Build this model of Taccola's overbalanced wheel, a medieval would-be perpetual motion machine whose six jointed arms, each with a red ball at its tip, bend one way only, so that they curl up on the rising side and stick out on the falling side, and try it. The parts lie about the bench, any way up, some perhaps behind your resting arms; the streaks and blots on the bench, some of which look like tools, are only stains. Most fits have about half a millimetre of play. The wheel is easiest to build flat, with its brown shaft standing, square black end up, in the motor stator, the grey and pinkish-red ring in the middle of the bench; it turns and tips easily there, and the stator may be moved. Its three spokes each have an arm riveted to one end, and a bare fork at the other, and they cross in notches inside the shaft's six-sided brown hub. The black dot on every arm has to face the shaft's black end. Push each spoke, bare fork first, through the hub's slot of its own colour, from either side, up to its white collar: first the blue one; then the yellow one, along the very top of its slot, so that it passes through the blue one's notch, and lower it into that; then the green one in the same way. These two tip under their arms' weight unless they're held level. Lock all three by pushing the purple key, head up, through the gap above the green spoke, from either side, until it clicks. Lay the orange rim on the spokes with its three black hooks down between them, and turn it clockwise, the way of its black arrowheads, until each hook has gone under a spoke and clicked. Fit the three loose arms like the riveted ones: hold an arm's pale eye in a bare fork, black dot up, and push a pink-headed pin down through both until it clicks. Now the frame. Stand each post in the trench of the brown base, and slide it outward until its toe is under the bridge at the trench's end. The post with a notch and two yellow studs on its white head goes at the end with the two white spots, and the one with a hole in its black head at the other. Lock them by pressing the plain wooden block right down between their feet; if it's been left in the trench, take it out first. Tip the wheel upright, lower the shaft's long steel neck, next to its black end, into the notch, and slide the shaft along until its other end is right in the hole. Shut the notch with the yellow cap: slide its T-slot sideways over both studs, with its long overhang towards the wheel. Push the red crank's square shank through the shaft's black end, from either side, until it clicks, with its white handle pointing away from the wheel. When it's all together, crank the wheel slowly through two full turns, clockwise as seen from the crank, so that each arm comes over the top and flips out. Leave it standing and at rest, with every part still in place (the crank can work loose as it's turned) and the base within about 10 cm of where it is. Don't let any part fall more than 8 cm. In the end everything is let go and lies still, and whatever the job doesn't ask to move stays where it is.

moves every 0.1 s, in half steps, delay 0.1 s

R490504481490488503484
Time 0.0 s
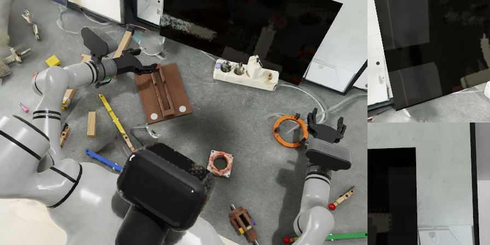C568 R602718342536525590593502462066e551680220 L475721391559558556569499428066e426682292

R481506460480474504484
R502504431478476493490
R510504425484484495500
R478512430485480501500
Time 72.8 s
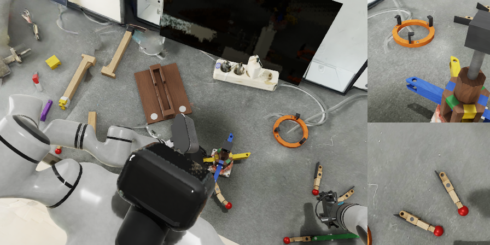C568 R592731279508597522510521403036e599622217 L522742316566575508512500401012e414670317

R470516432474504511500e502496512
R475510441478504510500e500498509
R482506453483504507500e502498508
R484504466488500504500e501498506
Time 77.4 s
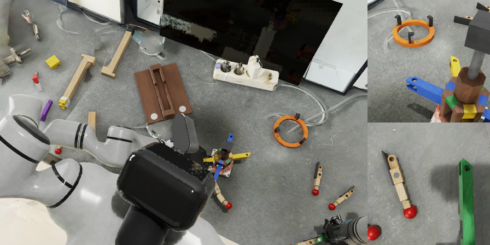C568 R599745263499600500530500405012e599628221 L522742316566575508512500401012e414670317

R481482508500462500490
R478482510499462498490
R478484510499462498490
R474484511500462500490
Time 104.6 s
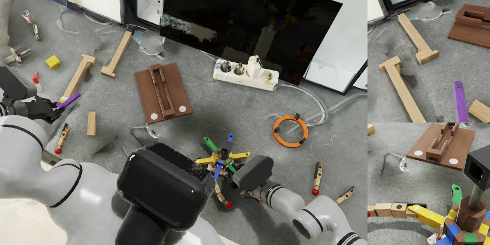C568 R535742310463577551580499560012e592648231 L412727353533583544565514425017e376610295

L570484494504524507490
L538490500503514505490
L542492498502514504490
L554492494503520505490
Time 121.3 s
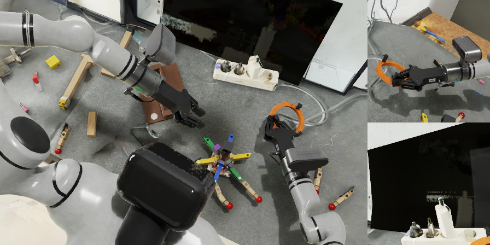C568 R565726345485526595597521509013e578667227 L513685325571565474494469405030e403615339

R477464499508504511490
R477464499508504511490
R470450500513506516490
R458438502517504518490
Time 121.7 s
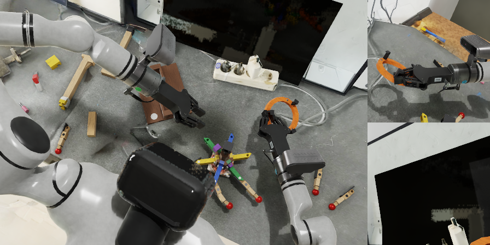C568 R559716345486517598595530509013e575669222 L513685325571565474494469405030e403615339

R473462501511502512490
R476460502512502514490
R469450501514504518490
R462442502517504518490
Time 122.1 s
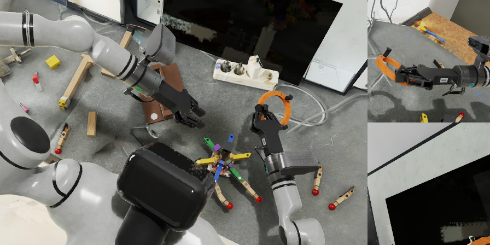C568 R552706346486506599591539510013e571672219 L513685325571565474494469405030e403615339

R478466501511502512490
R482474500508500511490
R482472500509500513490
R480472501512502514490
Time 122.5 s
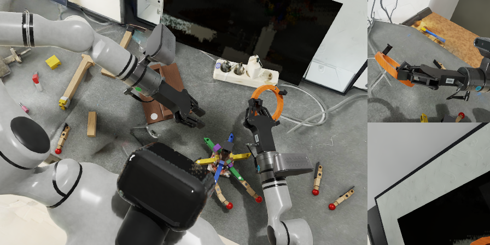C568 R547699346487497599587547513013e568674218 L513685325571565474494469405030e403615339

R485476501510502510490
R488484499506500508490
R493488499504500507490
R493490499506500508490
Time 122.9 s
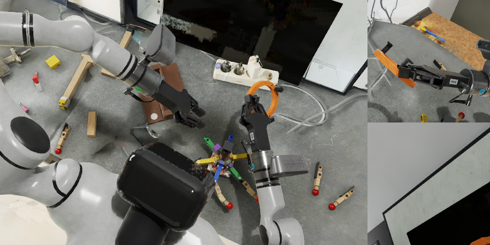C568 R544694346488490599584552516013e565675219 L513685325571565474494469405030e403615339

R493488499509500513490
R491488500511500512490
R489486501511498512490
R490490503510498510490
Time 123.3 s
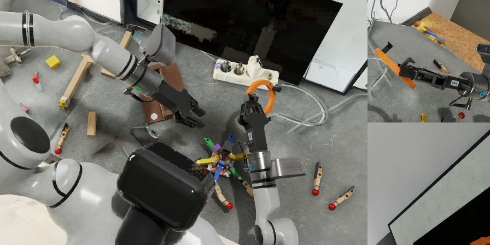C568 R543692346489483598579558519013e563677222 L513685325571565474494469405030e403615339

R496492502501492545490
R496496500493484581490
R502498499491482589490
R503498501491480589490
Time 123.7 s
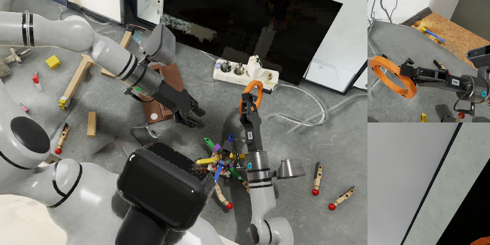C568 R542692346490479597546586523013e564677225 L513685325571565474494469405030e403615339

R503498501491480589490
R503498501490482587490
R504498500490482587490
R503496501491482589490
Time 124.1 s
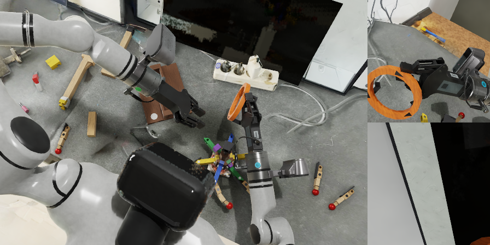C568 R542692346490480597477596518013e567675227 L513685325571565474494469405030e403615339

R503496501491482589490
R500496500492480591490
R502496499492482591490
R503500501490482587490
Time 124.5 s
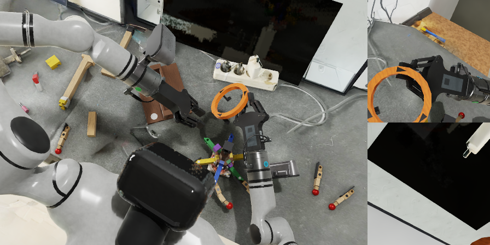C568 R542691346490479597419558504013e569673230 L513685325571565474494469405030e403615339

R503498501491480589490
R503496501491482589490
R503498501494490548490e498502496
R500498500500498509490e495504491
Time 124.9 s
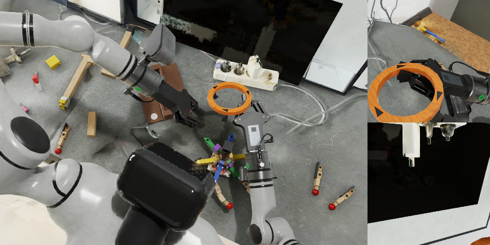C568 R542691346490480597401499489013e571672232 L513685325571565474494469405030e403615339

hold
hold
hold
hold
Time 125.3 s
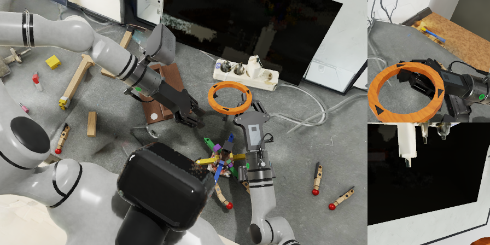C568 R542691346490479597401498489013e570673231 L513685325571565474494469405030e403615340

L525492514
L553484526498498501500
L548484517
L540490511
L539494513498500501500
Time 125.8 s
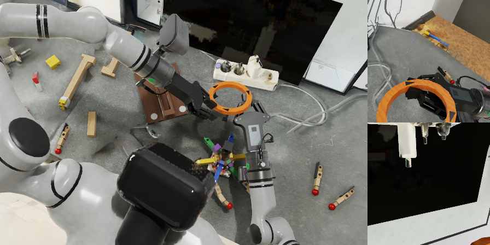C568 R542691346490479597401497489013e570673231 L520683329571565475496468405030e409615343

L542488516
R496496500 L528492510
L520504499
L520510496
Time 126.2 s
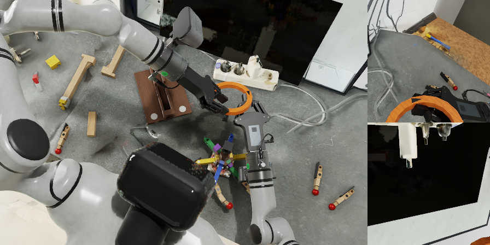C568 R542692346490479597401498489013e570673231 L527682332572565475496468405030e415615346

L521508498500498500500
L515504499
L512506496e508516502
L512508493e509520504
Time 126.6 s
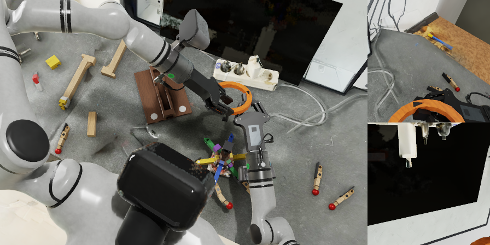C568 R542691346490479597401498489013e570673231 L530683332572565476497468405030e418616347

L511512492
L511512494
L510506497
L506502499500500500470
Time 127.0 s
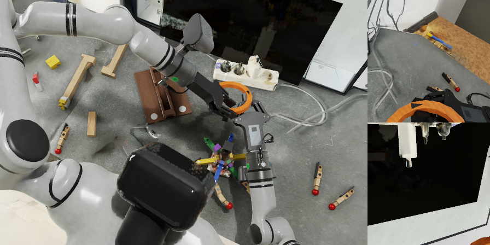C568 R542691346490479597401498489013e570673231 L532685331571565475497468405030e420619348

L502500499500500500470
L502500499500500500482
L502500499500500500489
L500500500500500500489
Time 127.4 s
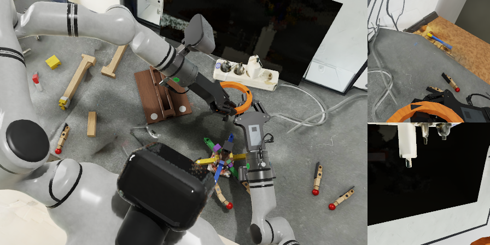C568 R542691346490479597401498489013e570673231 L532685331571565475497468405012e420619348

L500500500500500500489
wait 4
R500500500500500500518
R500500500500500500518
R500500500500500500514
hold
R502506470
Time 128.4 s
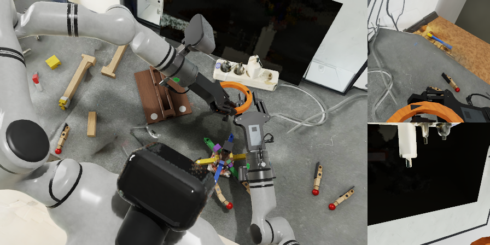C568 R542691346490479597401497489029e570673230 L532685331571565475497468405012e420619348

R505512441e498502445
R507516453e494504451
R509518457488498495500
R505520445479492491500
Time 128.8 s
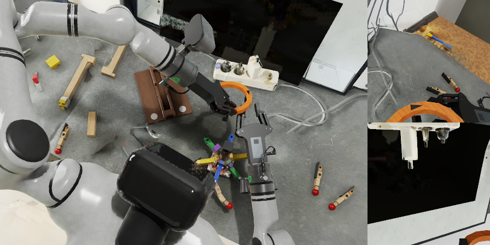C568 R543692338489480597401498489029e571672223 L532685331571565475497468405012e420619348

R511538435470488487500
R513550436466486484500
R511534460478492489500e521464455
R509536461479492491500e514470458
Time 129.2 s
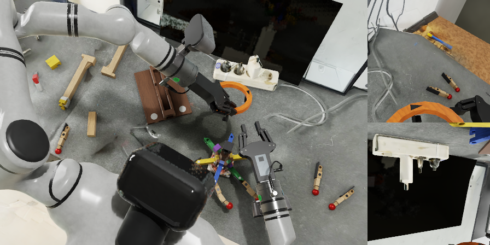C568 R544698327480499598402503480029e580662212 L532685331571565475497468405012e420619348

R502546449474488489500
R509542457478490489500
R507542458478490489500
R503550451474486489500
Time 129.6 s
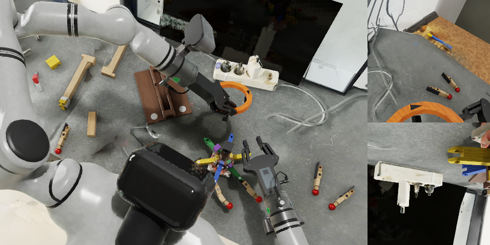C568 R544706319474515595404506473029e584655206 L532685331571565475497468405012e420619348

R506544460477490492500
R507544462478488489500e513470491
R501552456474486489500e516466496
R505544463478488489500
